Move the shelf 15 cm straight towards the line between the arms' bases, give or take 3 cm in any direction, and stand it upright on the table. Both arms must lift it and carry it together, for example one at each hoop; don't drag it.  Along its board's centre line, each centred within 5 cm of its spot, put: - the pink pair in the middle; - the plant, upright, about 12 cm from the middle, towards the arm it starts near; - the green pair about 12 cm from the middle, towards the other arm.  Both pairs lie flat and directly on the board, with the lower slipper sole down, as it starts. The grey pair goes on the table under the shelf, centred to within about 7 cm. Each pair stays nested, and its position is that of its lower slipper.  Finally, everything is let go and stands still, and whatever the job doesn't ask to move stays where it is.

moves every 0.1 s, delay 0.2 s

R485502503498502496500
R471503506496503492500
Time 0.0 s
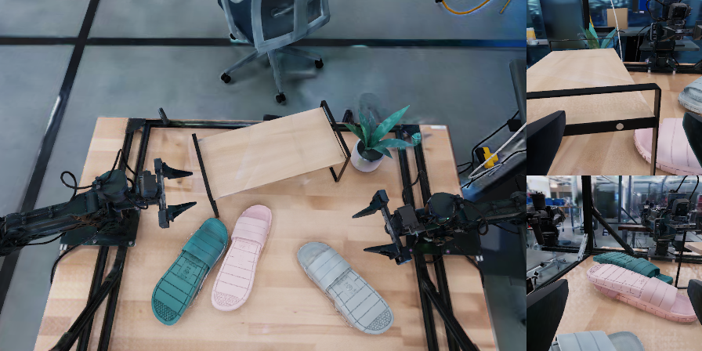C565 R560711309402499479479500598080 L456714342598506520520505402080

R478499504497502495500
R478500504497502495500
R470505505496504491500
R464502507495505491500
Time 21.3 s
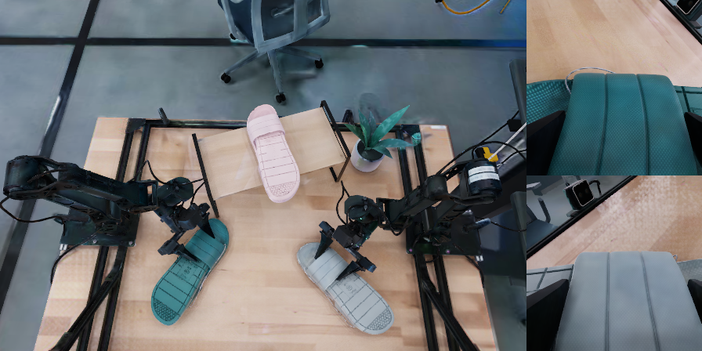C565 R545746293436538433440529574079 L462746307563553443452469418080

R500501500500501500478 L501499500500500500478
R500501500500501500479 L501499500500500500478
R501502500500500499479 L501499500500500500479
L502499500
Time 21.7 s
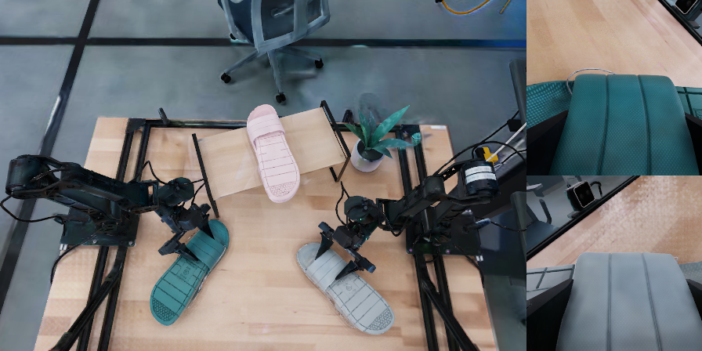C565 R545746293436537433439529574071 L462746307563553443452468418071

hold
L502499500
L502499501
L502499501
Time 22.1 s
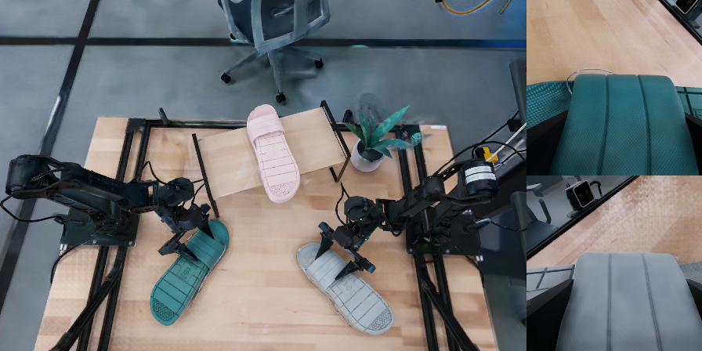C565 R545746293436537433439529574071 L462746307563553442452468418071

L501499500
L501498500
L502499500
L502498500
hold
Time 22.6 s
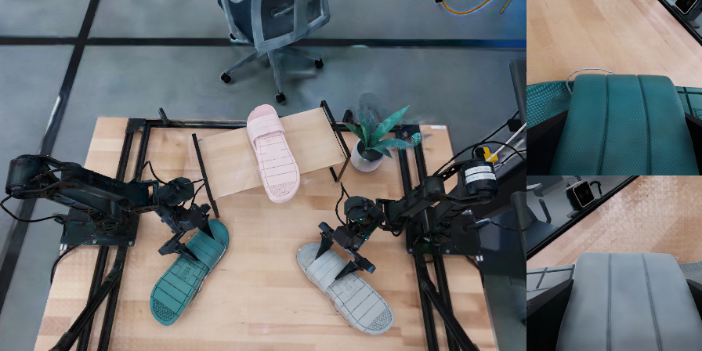C565 R545746293436537433439530574071 L462746307562553442452468418071

R498488503 L500486500
R496475506 L499472499
R492477510500506501490 L495463497500497499490
R490485512500511503490 L490462495499494497490
R491492512500512502490 L489467495499494497490
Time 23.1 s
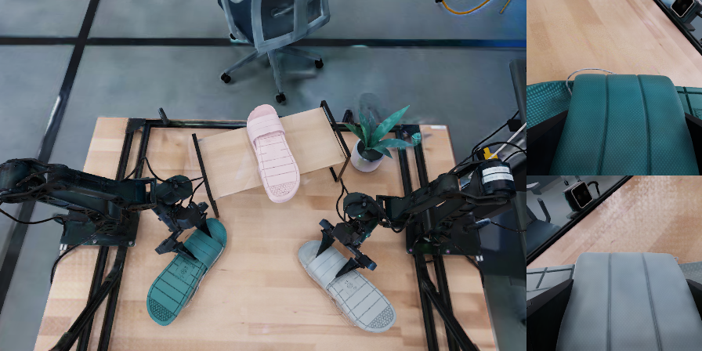C565 R545742295436539434442532575071 L460738307563553443453468418071

R490493514500512502490 L487468495499494498490
R490495515500512501490 L485466493499493498490
R488495517500512502490 L484464493499492497490
R491495512500508502490 L490474495499494498490
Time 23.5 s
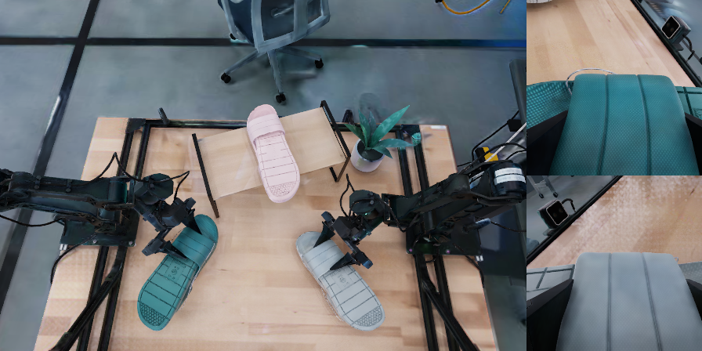C565 R541741301425540447457531585070 L454727305569552449460468414071

R492496511500508502490 L491472498499494498490
R490497514500510502490 L489466501499492497490
R487496518500513502490 L487459502499491496490
R491496512500508501490 L492472501499494497490
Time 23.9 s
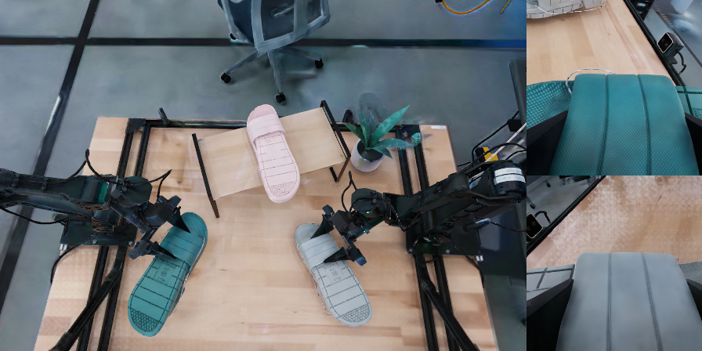C565 R538741306418540458469530590070 L450716304574551456468469410071

R491495512500509501490 L499476510500492500490
R488495517500512502490 L504472520501487501490
R488496518500513502490 L504472521501488502490
R488495517500512502490 L509479524501489502490
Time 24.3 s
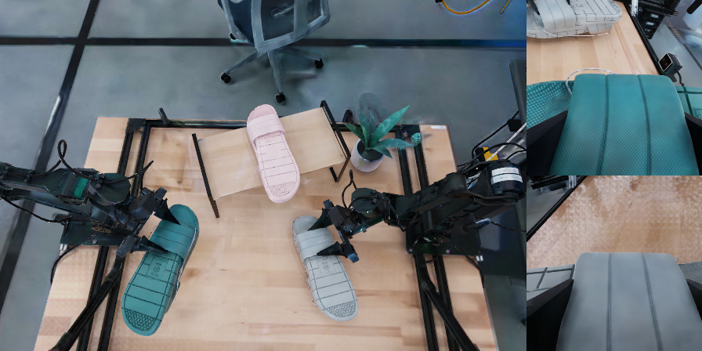C565 R535741312413541471483530594070 L448705308580550466480470407071

R488494516500511502490 L513483528501490502490
R487494518500512502490 L516483532502489502490
R491495511500508502490 L511487520502493501490
R491495511500508502490 L511489520502494502490
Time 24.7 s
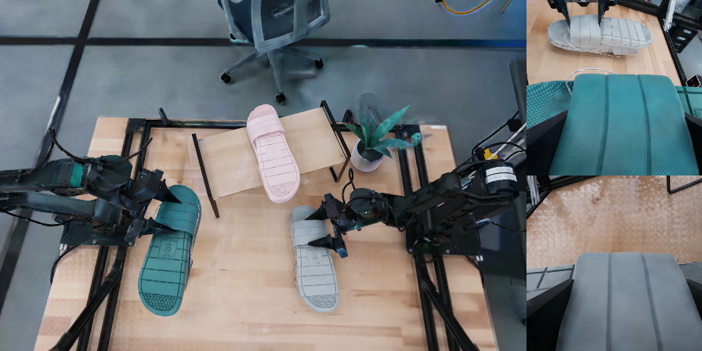C565 R531742319410541486499529596070 L453699319582554480496471404071

R490495514500510502490 L514488526502492502490
R488495517499513502490 L517485533502490502490
R490494512500509503490 L512489521501494501490
R490494511500508503490 L512489522501493501490
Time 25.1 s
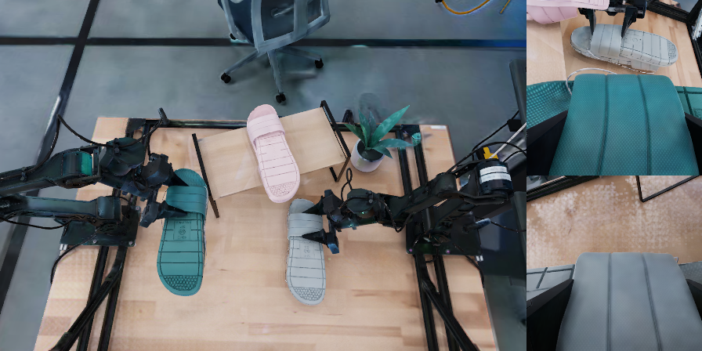C565 R528742325409541499512529595070 L458697329580559491508474404071

R490494514500510502490 L515489527502491502490
R488494518500512502490 L518486533502490502490
R491494512500508502490 L512489522502493501490
R491495511500508502490 L511492522502494501490
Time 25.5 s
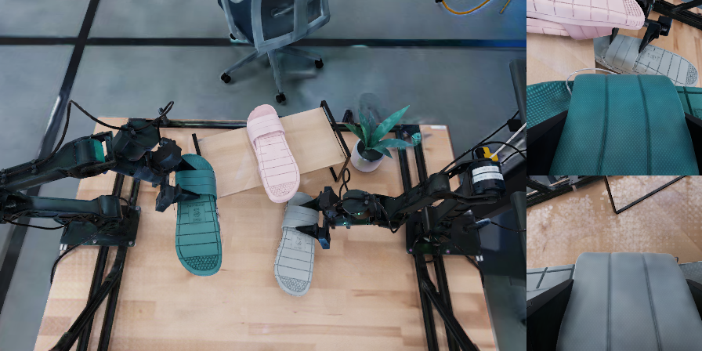C565 R525742330409541512525528593070 L464695339578563501520476405071

R489494515500511502490 L514494528502493501490
R488494518500513502490 L516493536502491501490
R492494512500508502490 L511494524502494500490
R493496509500507502490 L509498522500500497490
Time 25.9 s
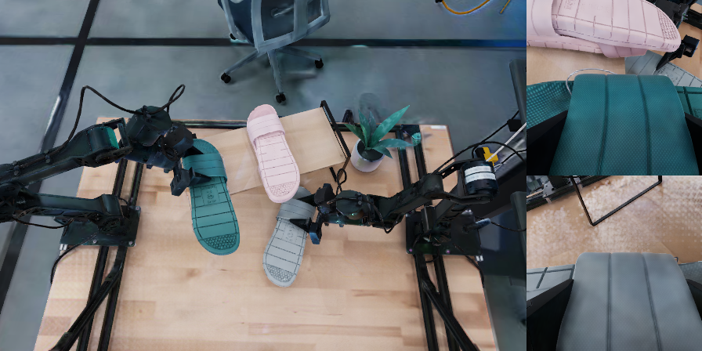C565 R522742336412540525538528588070 L469694350575565510530478407071

R492496510500508502490 L511501528498504495490
R490495512500510502490 L513503534498505494490
R493495508500506502490 L510499522499503495490
R495501504500503502490 L509502522499503495490
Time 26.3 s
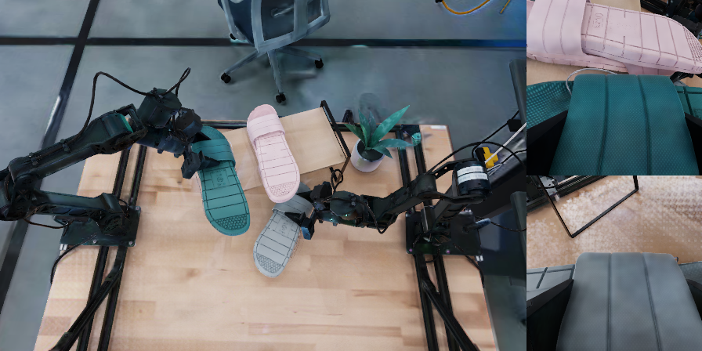C565 R520742340415540535547527584070 L473696361578562506528475407071

R496506502 L510506528499504494490
R496506503 L510508531499504494490
R497505501 L508508525499504494490
R497504500 L507509519499503495490
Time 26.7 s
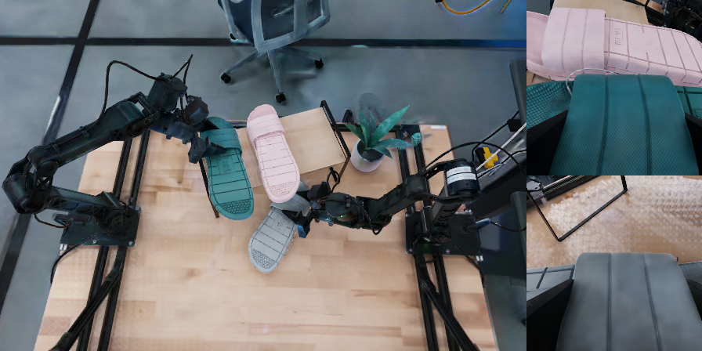C565 R519746342416540537550527582070 L477700372583556501521470407071

R498503499 L506507515500502496490
R499502499 L504507509
L502507503
L502507501
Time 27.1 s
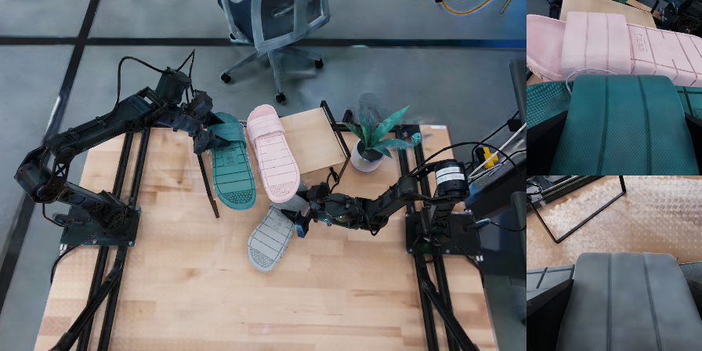C565 R519746342415538538549528582070 L478704377585553498518468407071

L502504501
L502503501
L501502501
L501501501
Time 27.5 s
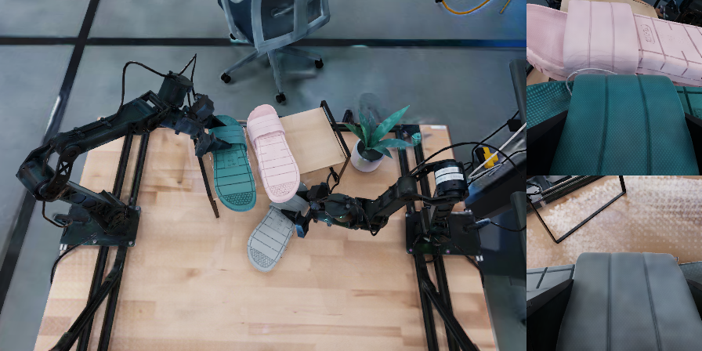C565 R519746342415538538549528582070 L478708377585553498518468407071

L501501501
L501501501
L501501501
R499499500500500500514 L501500501500500500514
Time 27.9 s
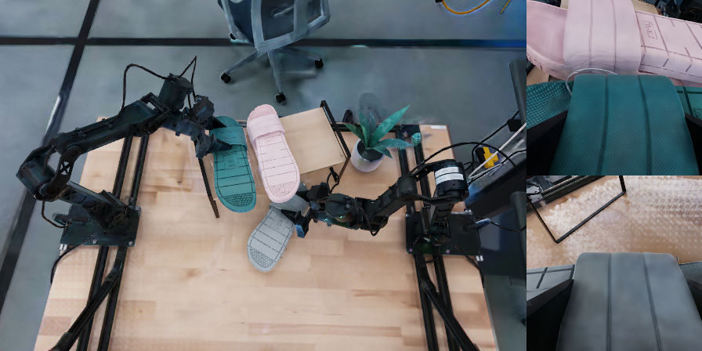C565 R519746342415538538549528582070 L478709377585552498518468407071

R499499500500500500510 L500499501500500500509
R500499500500500500508 L501499501500500500508
hold
hold
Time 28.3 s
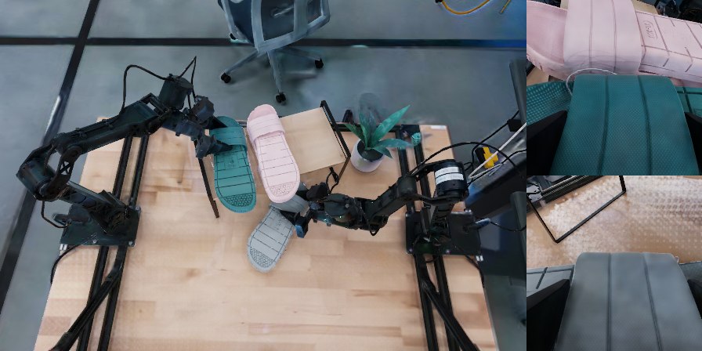C565 R519747342416538538549528582078 L479709377585552498517468407078

hold
L501498501
hold
hold
hold
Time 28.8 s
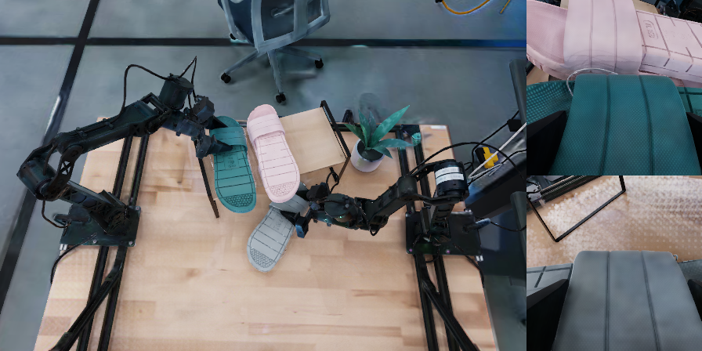C565 R519747342416538537549528582078 L479709377585552498517468407079

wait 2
R509490498 L490489501
R519480497 L480478502
R524474499497502498500 L480480500497497500500
R525472502494504496500 L486488497494494500500
R520476503494504495500 L491494496493493500500
R519475505494504495500 L492495496492492500500
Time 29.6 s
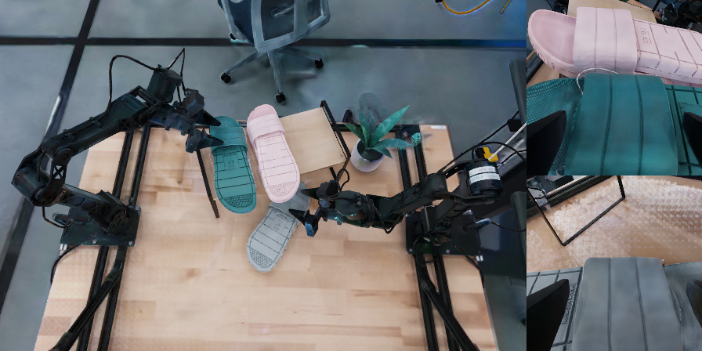C565 R527738341418543537552530580078 L472702377585553499521464409079

R521473507492505494500 L492496496492491500500
R523471508491506493500 L492496495491491500500
R514481505494504495500 L495498497494494500500
R513482506495504495500 L495498496494494500500
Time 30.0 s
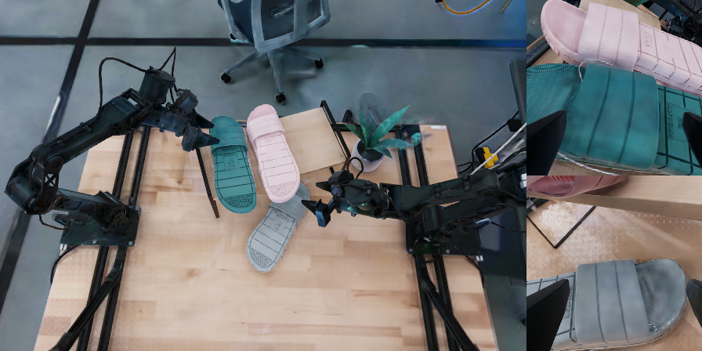C565 R536727343426555538561533572078 L469701375584553504533453418079

R518476509493505494500 L493498494492492501500
R521471510491506493500 L492498494490490501500
R520476515490505492500 L492498494490490500500
R517476521490505492500 L492499493490489500500
